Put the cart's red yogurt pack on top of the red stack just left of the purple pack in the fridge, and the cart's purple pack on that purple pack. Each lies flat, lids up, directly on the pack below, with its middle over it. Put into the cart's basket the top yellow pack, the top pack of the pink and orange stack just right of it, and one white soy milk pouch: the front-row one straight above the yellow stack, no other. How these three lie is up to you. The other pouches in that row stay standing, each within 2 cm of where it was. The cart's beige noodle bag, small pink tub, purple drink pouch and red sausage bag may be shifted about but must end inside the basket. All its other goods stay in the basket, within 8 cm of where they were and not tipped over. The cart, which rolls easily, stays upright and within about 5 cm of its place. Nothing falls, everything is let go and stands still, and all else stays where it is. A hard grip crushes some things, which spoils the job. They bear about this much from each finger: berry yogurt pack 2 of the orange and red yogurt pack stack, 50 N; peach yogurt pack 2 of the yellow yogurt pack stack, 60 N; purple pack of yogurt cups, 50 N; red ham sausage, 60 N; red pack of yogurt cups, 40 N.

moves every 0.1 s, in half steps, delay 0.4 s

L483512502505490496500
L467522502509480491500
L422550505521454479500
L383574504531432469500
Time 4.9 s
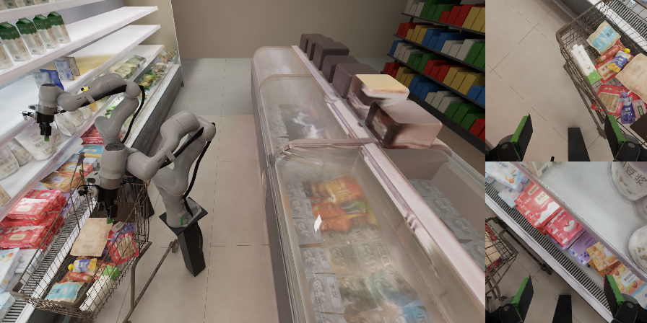C538 R180709574467588466428500569087e293664673 L344714420468590470429498570088e435663535

L351590500537416461500
L332600494545410456500
L322606491549406456500
L316606490555404459500
L314604489554404461500
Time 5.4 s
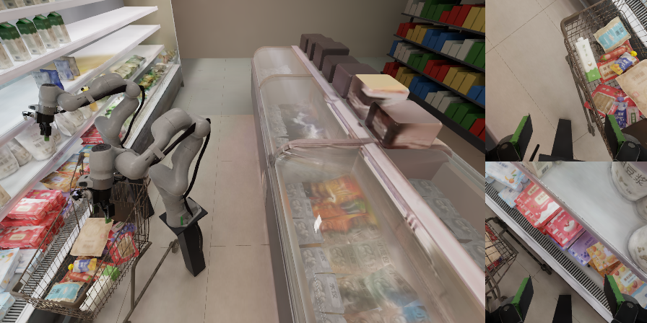C538 R180709574467588466428500569087e293664673 L335721423483594471414500551088e425656530

L318600486553404458500
L326598484549404456500
L330600486548404455500
L350616499542412457500
L367628513538418460500
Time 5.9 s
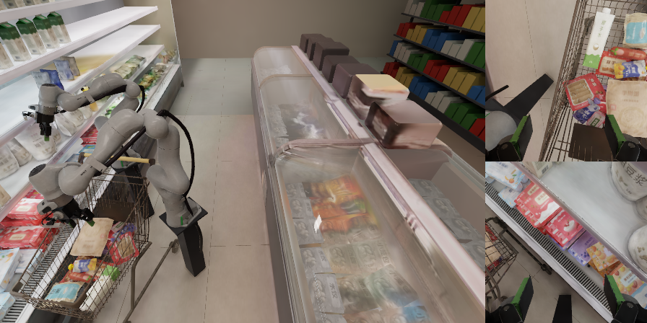C538 R180709574467588466428500569087e293664673 L306741427518598499402518495088e387640496

L394644535535426462500
L412646552533430466500
L425646561532432467500
L429644561531434469500
L426648560530434471500
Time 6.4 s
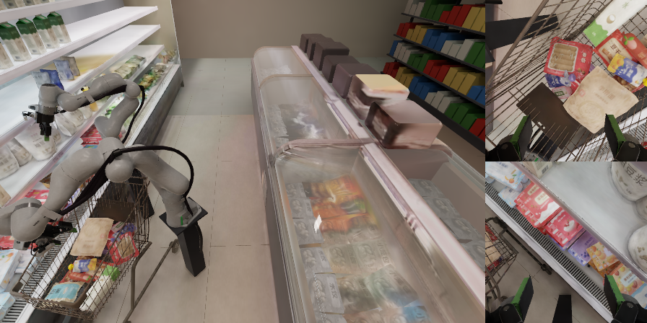C538 R180709574467588466428500569087e293664673 L277767430529585543429550450088e357661451

L424654559529432473500
L423656556527434472500
L423654556527434472500
L433622543522448478500
L444592531517458482500
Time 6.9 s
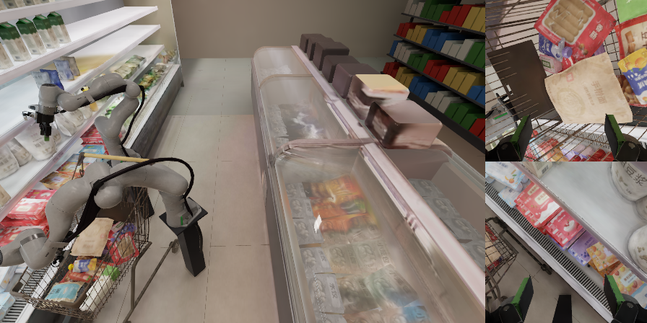C538 R180709574467588466428500569087e293664673 L267797443521569570466572440088e344685439

L459548512510474490500
L469514499505484496500
L474492493501492498500
L479486493501494498500
L483486498
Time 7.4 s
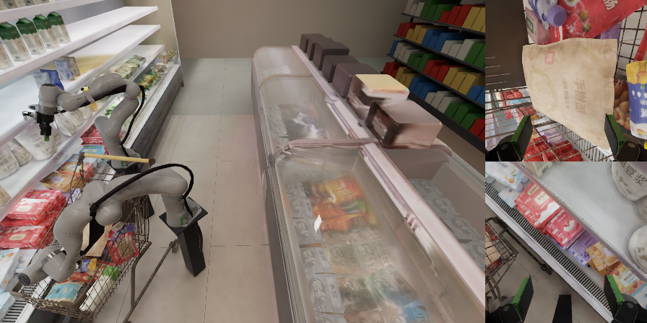C538 R180709574467588466428500569087e293664673 L259822452506556583495583444088e338704435

L487488499
L492492502
L496494503
L502496501
hold
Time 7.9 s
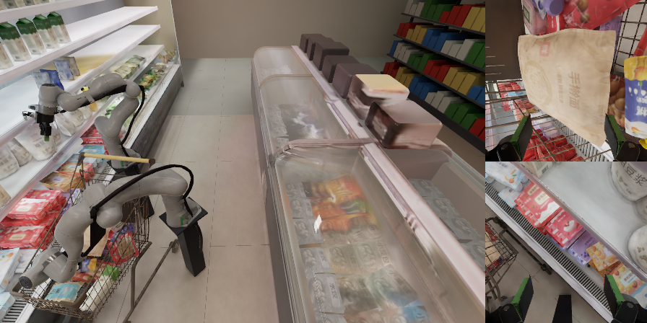C538 R180709574467588466428500569087e293664673 L256822451504556583497583444088e338707435

hold
hold
hold
hold
hold
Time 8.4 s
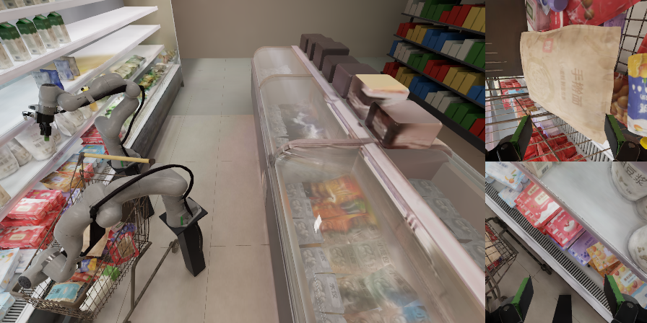C538 R180709574467588466428500569087e293664673 L255821451504555583498583445088e337708435

L500516504
L502530508
L503556515
L503578520
L501586528
L496584532497498505500
L497564542496500507500
L497542546496500507500
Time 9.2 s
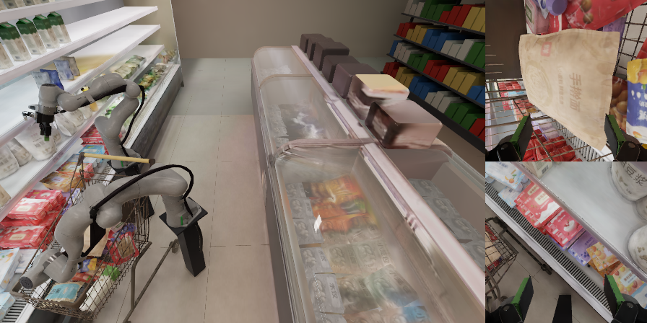C538 R180709574467588466428500569087e293664673 L257825453505555584499584445088e336710436

L498522536496500507500
L503510536496502507500
L507504533498502508500
L511500534498502508500
L512498532496500507500
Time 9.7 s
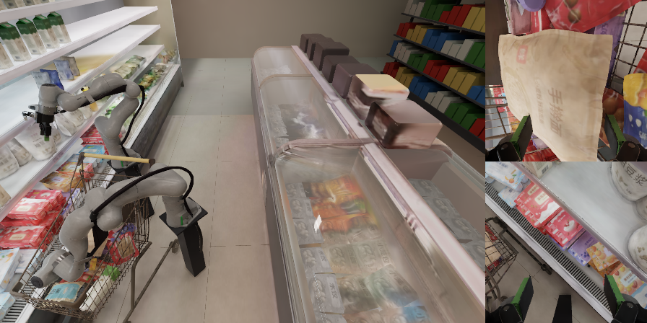C538 R180709574467588466428500569087e293664673 L257836461505554584501584445088e334716437

L511494526497500505500
L511492525497502505500
L510490524496502507500
L510492524496502507500
L511492526496502507500
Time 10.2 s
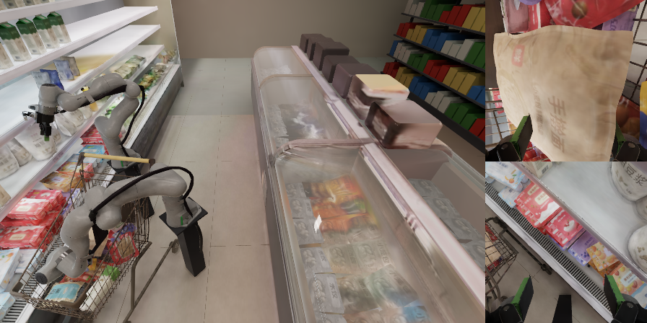C538 R180709574467588466428500569087e293664673 L257838465504554584501584446088e333715438

L511492522496502507500
L510492515496502507500
L509492509496502507500
L508492507496500507500
L508492507496500507500
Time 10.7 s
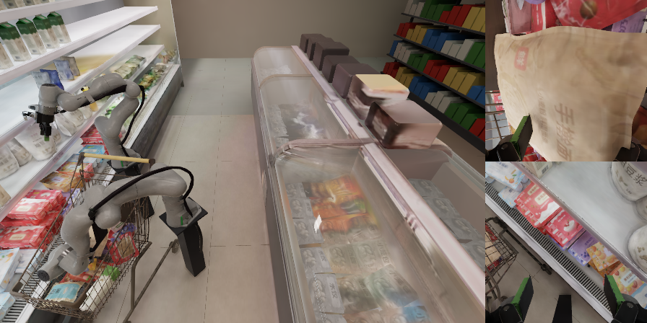C538 R180709574467588466428500569087e293664673 L258837468505554584501584446088e333714439

L508494507496500507500
L511492509
L515494510
L513496509
L508500507
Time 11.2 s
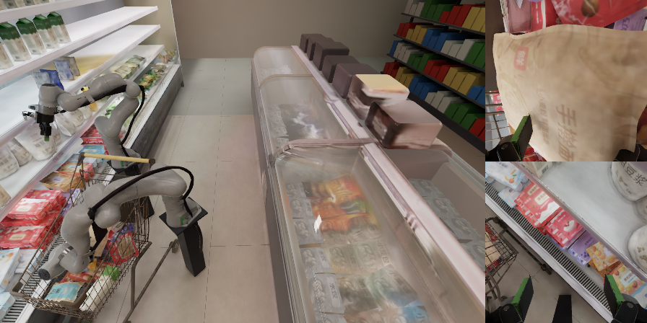C538 R180709574467588466428500569087e293664673 L257837469503556583499583444088e333712439

L503502502
hold
L496504500
L496504500
L495504502
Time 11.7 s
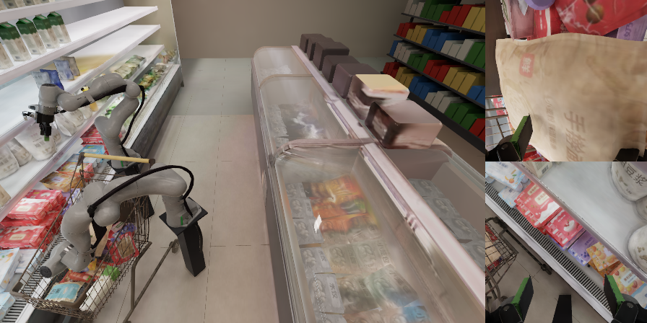C538 R180709574467588466428500569087e293664673 L259836470503556583498583444088e334709439

L496504500
L496504500
L496504500
L496504500
L496504500
L496504500
L496504500
L497504498
L497504498
L496504500
hold
L499498502501502498460
L500494500501502498460
L502486501501502498460
L504480500501502498460
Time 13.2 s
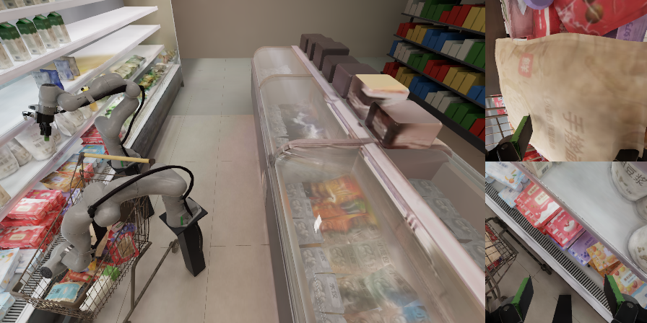C538 R180709574467588466428500569087e293664673 L259836470503556583498583444088e334710438

L509474505501502498460
L512472507502502497460
L514466499499502497460
L516458491500500496462
L515430476503500495464
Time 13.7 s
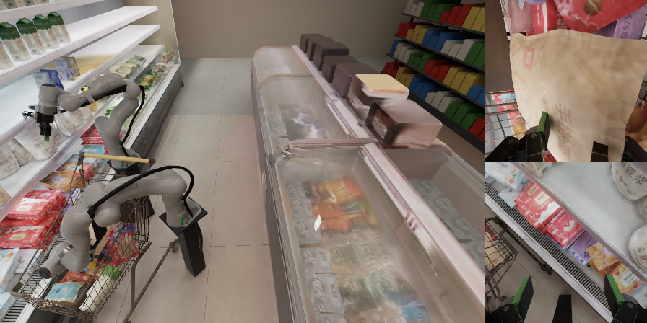C538 R180709574467588466428500569087e293664673 L257834470502555583497583445041e334710439

L516406463506500494466
L515386451507500495471
L515370444510500494474
L520356440502506497476
L523344442493514496476
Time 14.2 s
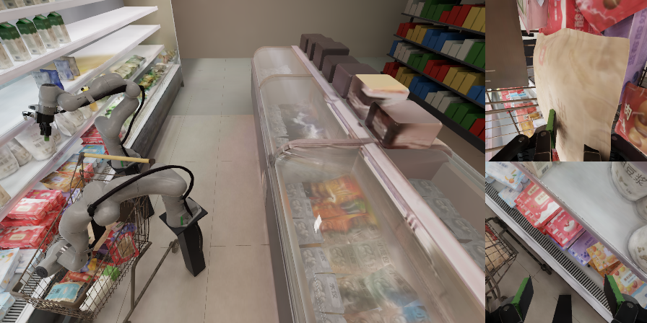C538 R180709574467588466428500569087e293664673 L256829470503553585496585447028e334707439

L535334437466528499476
L550328430444544501490
L565338428431558505490
L577346435429570509490
L578380450441586515490
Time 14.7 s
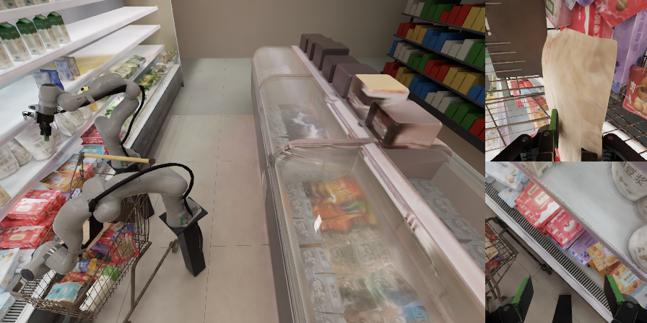C538 R180709574467588466428500569087e293664673 L254808458503554584491584447024e339695439

L578412459455600519490
L573442463466610520490
L567458462473614519490
L561462460475616520490
L555456459474618522490
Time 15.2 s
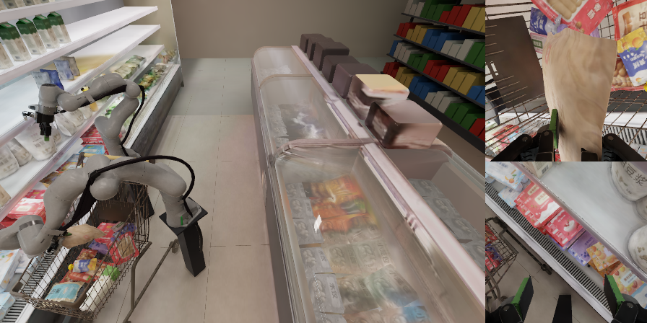C538 R180709574467588466428500569087e293664673 L257786447521581555459558430024e341675449

L552456460473618519490
L554456461473620515490
L551470462474620502490
L548486463472620489490
L539502462470620479490
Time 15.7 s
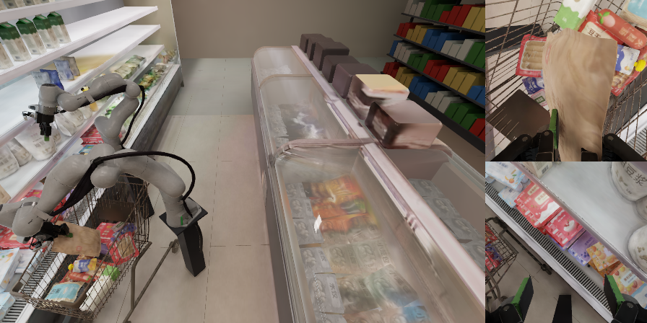C538 R180709574467588466428500569087e293664673 L263782441533593517409536478024e343666459

L529510464469620474490
L522514464470620472490
L520514461471620470490
L514526455468614471490
L512538449464610473490
